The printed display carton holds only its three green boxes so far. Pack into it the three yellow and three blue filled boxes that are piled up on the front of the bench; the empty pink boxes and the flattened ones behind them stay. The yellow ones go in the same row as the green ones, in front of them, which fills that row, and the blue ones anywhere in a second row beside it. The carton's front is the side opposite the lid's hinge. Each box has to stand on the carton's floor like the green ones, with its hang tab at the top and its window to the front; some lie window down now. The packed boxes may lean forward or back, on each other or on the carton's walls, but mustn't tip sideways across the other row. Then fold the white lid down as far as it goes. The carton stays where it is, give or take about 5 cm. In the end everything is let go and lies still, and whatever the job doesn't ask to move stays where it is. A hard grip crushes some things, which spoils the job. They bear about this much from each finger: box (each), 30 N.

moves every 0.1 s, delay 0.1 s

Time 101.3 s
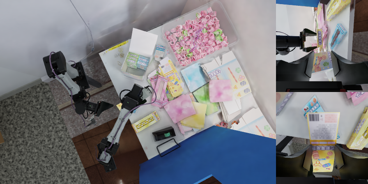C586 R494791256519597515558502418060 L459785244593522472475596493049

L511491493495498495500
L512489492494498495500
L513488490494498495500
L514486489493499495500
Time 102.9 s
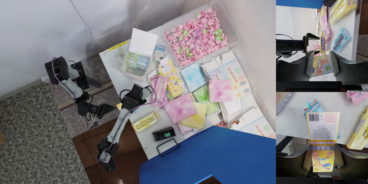C586 R494791256519597515558502418060 L464783240594517472479597492049

hold
hold
hold
hold
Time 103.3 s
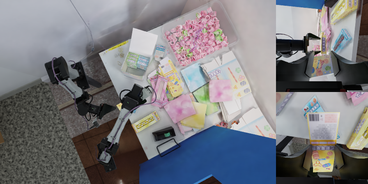C586 R494791256519597515558502418060 L464783240594517472480597490049

L507500497500498500492
L514500493500497500492
L520500489500495500495
L520502489501495500500
L515503492501496500500
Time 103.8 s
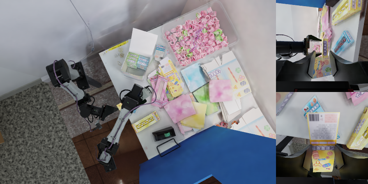C586 R494791256519597515558502418060 L468782239595516474480597489041

L513503497501497500500
L512503499500497500500
L512502499500497500500
L510502498500497500500
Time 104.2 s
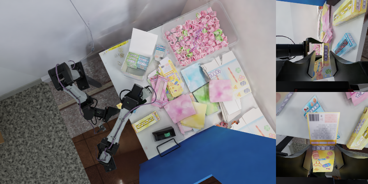C586 R494791256519597515558502418060 L473782237596516478481597488041

L506502498
L506504498501498500494
L507506499502498501494
L509507500502497501500
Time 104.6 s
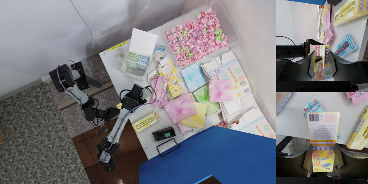C586 R494791256519597515558502418060 L475782236597516480482597487040

L506506500502498501487
L503505500502499501488
L500505500502499501492
L500505500
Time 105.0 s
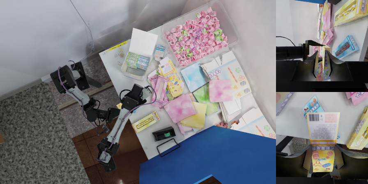C586 R494791256519597515558502418060 L477783236597516482482597487024

L500505500
L500505501
L500505501502499501487
L500504501502499501487
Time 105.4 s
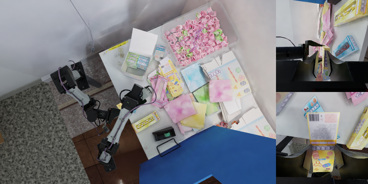C586 R494791256519597515558502418060 L477783235597516482481597487021

L499503502501499501492
L499501502
L499501502
L499501502
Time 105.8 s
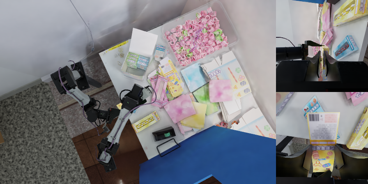C586 R494791256519597515558502418060 L477784235597517482481597488011

L499501501500500500495
L499500501500500500495
hold
hold
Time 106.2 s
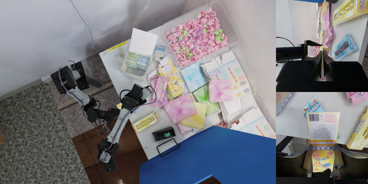C586 R494791256519597516558502418060 L477784236597517482481598489003

hold
hold
L500499500499500500496
hold
hold
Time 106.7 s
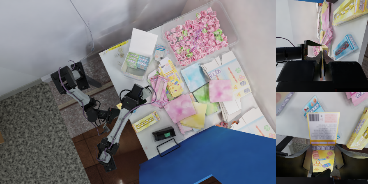C586 R494791256519597516558502418060 L477784236597517482481598489002

hold
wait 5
R499500500500501500527
R499500500500501500527
R499500500500500500520
